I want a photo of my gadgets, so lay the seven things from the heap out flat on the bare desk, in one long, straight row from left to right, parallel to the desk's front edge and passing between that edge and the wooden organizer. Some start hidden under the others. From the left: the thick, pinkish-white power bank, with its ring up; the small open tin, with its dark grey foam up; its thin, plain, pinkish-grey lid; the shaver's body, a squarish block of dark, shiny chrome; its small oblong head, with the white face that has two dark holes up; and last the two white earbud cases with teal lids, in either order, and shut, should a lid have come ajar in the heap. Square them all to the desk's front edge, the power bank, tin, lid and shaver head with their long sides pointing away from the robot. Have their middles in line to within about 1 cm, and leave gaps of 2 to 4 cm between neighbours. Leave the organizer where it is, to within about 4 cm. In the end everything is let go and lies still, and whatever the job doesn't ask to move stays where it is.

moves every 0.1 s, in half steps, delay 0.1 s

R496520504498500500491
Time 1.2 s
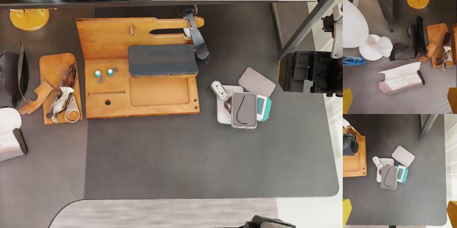C570 R578640320498586550600501502094 L417641313497588547600499508094

R489540509496502498491
R480576516494504495500
R472594517493508493500
R470616517487512491500
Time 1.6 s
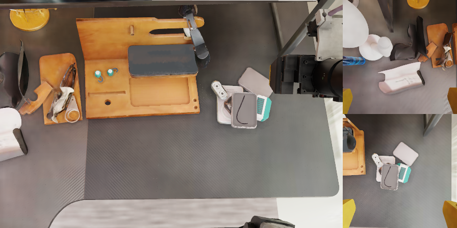C570 R575650322498589546600501504086 L417641313497588547600499508094

R470626519485516488500
R472634521483520486500
R473644523481520486500
R482638522483520488500
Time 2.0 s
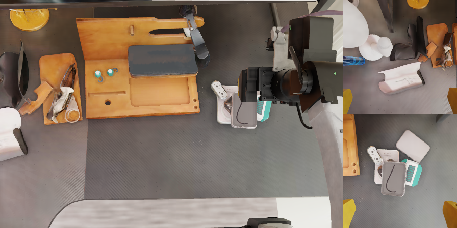C570 R568673326504593538600495502086 L417641313497588547600499508094

R488626517489518491500
R499590510495514493500
R504566504498510496500
R506532505502508498500
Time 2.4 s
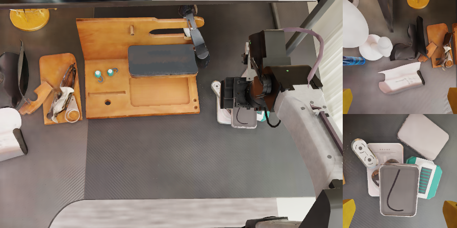C570 R566692328509595530600491497086 L417641313497588547600499508094

R504514504
R501502506
R501500508
R501500508
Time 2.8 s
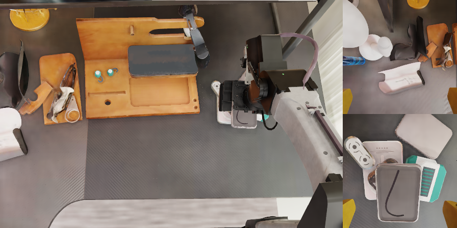C570 R566696328510595530599491495086 L417641313497588547600499508094

R501500508
R501500506
hold
hold
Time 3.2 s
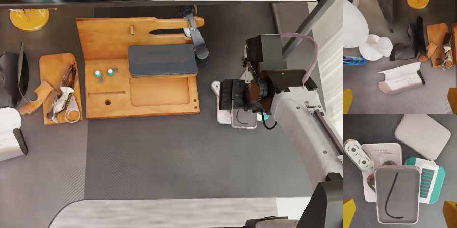C570 R567696328511595530599490494086 L417641313497588547600499508094

hold
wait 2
R498508484
R495518467
R498532462
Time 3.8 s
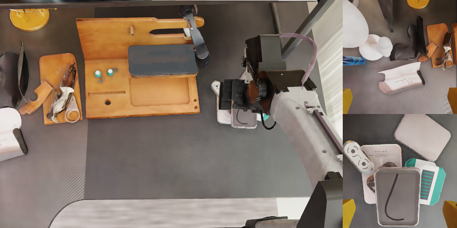C570 R566698328511595530599490494086 L417641313497588547600499508094

R501532470504502502500
R504530484506502503500
R505532488
R505522494
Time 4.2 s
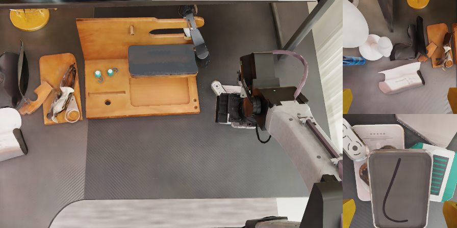C570 R566705324511595530599490493086 L417641313497588547600499508094

R503518494
R503512492
R503510492
R501506494498500502495
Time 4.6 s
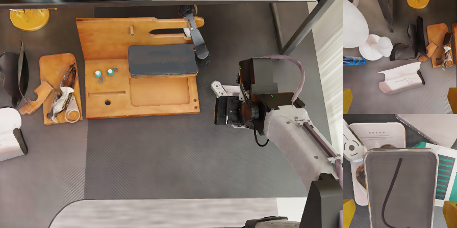C570 R566707324511594532599491493086 L417641313497588547600499508094

R501506494498500502495
R501506494498500502490
R503506494498500502490
R502504496498500502490
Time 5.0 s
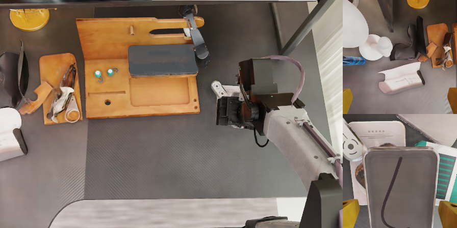C570 R566707323511594532599491493075 L417641313497588547600499508094

R500502498498500502490
R500502498500498502490
R500500498500498502490
R500500498500498500490
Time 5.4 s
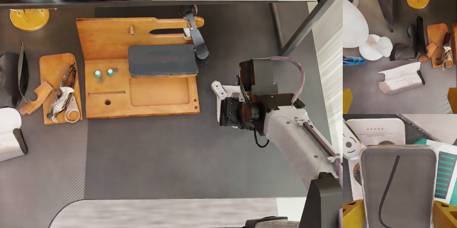C570 R567708323511594531599491493060 L417641313497588547600499508094

R498498500500498500490
R500498500500498500495
R500498500500500500495
R499476512500500500495
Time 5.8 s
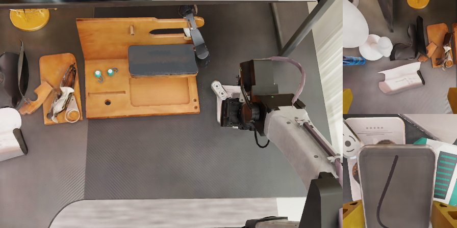C570 R567708323510594531599491493059 L417641313497588547600499508094

R498456522500500500505
R498434516
R499420512510500501500
R499436508510500501500
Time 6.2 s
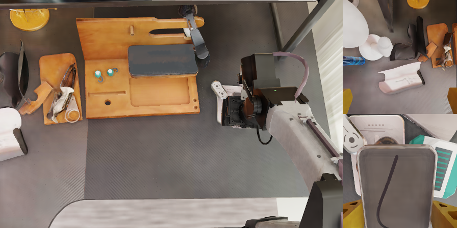C570 R567704321510596526599491494059 L417641313497588547600499508094

R498450516514500501500
R498464524512500501500
R498470520510500501500
R498470520510502501500
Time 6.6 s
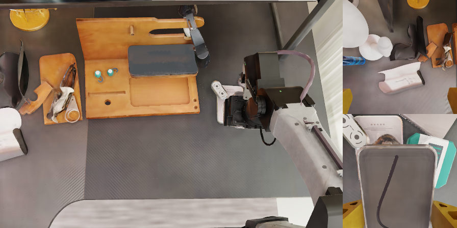C570 R567701321510596527599491494059 L417641313497588547600499508094

R498470520510502501500
R500474516508502501500
R501484508
R502492504
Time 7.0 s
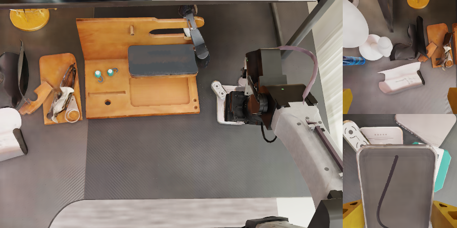C570 R566698323510595531599492494059 L417641313497588547600499508094

R502498500
hold
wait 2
R481500490
R460498480
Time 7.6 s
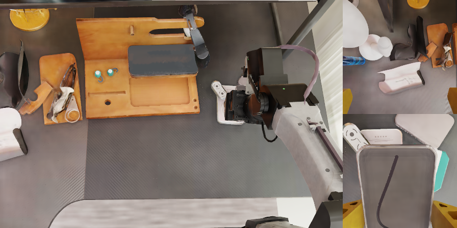C570 R566697323510595531599492494059 L417641313497588547600499508094

R423498462498500500500
R399502447496500502500
R380504437496502504500
R374502435498506504500
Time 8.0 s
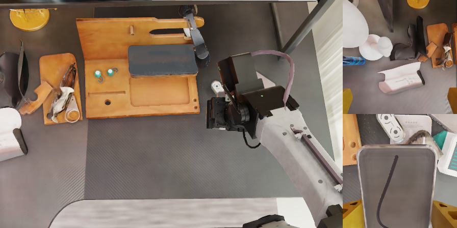C570 R553696316507595529600493499059 L417641313497588547600499508094

R366500436498508504500
R363498442497510506500
R361506446496512504500
R363512446494512503500
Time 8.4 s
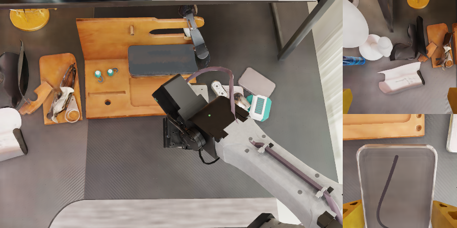C570 R528694305502596527600496504059 L417641313497588547600499508094

R360514450494512503500
R358514451494510503500
R356520453494508501500
R356528453492506501500
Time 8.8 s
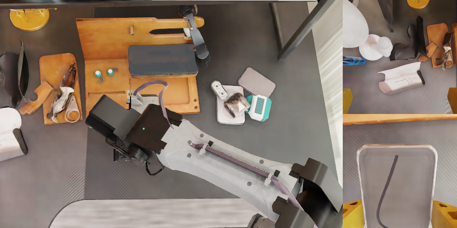C570 R503694297500597524600499504059 L417641313497588547600499508094

R381550460492506499500
R405568464494506499500
R448590475494506495500
R472602483
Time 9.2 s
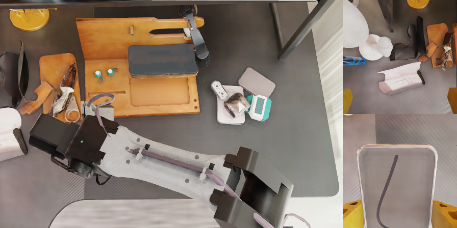C570 R485698292498598522600501503059 L417641313497588547600499508094

R493594489
R514592483497500490500
R522582480495498487500
R524572480495498487500
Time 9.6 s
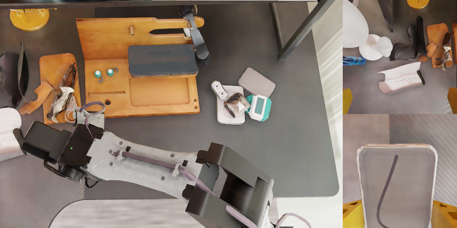C570 R479708293494597523600506501059 L417641313497588547600499508094

R522556482495498487500
R522548482495498487500
R522546482495498487500
R522544482495498487500
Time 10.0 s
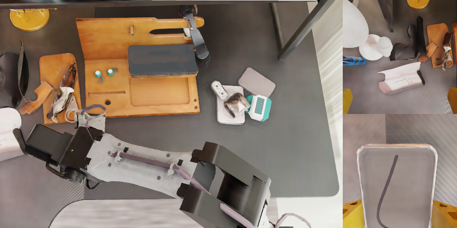C570 R479711293494597522600506501059 L417641313497588547600499508094

R522544482495498487500
R522544482495498487500
R518536484497498490500
R507520491499498494500
R500506496
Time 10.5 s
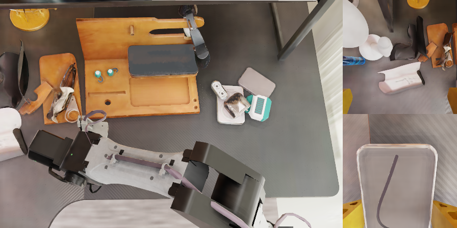C570 R481716290499598520600500501059 L417641313497588547600499508094

hold
hold
hold
R500494502502500500519
R500490502502500500519
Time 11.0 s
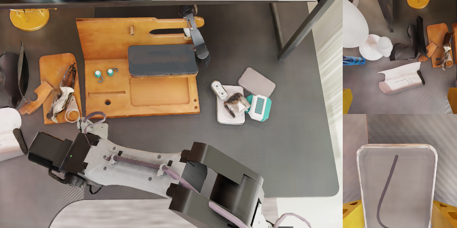C570 R482716290500598520600500502059 L417641313497588547600499508094

R489466509502500500511
R476442518
R488414515502498504506
R509402509503498508506
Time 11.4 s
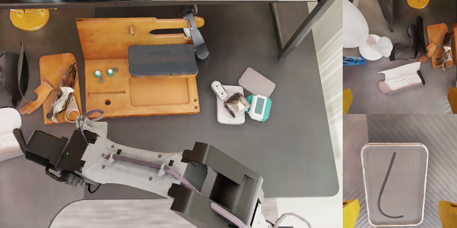C570 R481713290502598519600498502078 L417641313497588547600499508094

R559408516503486506500
R583404533505476511500
R626424549503460508500
R649450553502446502500
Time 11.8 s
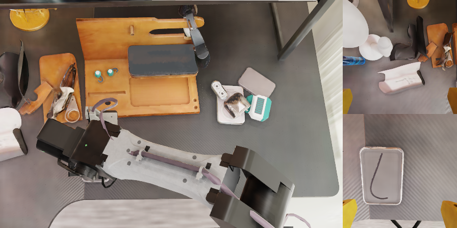C570 R488703291500598520600499505082 L417641313497588547600499508094

R656466550500430500500
R650470547500418502500
R646472547500410502500
R644474547500402504500
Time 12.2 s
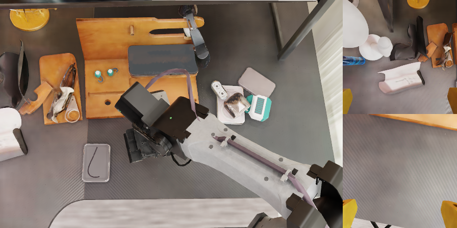C570 R518697302495598518595500530082 L417641313497588547600499508094

R640478546502396504500
R638480544502392504500
R634484546502392504500
R629482555503394506500
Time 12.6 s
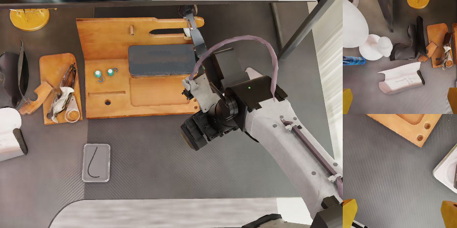C570 R546696311489599512579501562082 L417641313497588547600499508094

R623482577507400509500
R620482589511406511500
R601502579511422509500
R584518567513434509500
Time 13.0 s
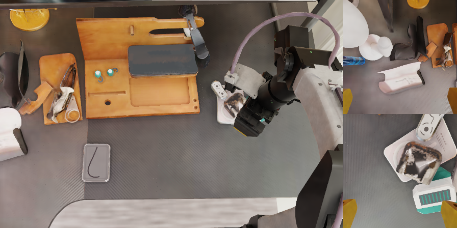C570 R569697322484599503550506586082 L417641313497588547600499508094

R546530541511454507500
R523532529511470507500
R504514519509482507500
R498504504505490507500
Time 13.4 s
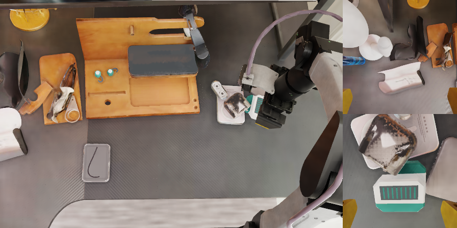C570 R578703328483598502531504595082 L417641313497588547600499508094

R498498500503494506500
R498498498501496506500
R498496498501496508500
R498496498501498508500
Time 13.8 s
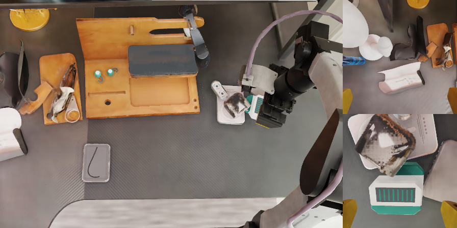C570 R578704329482598502528503596082 L417641313497588547600499508094

R496498498501498506500
R496498498
R496498498
hold
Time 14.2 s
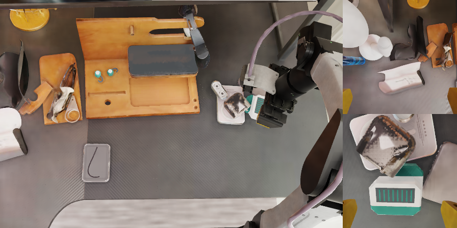C570 R578703329480598503527503596082 L417641313497588547600499508094

hold
hold
hold
R503512494
R503526490
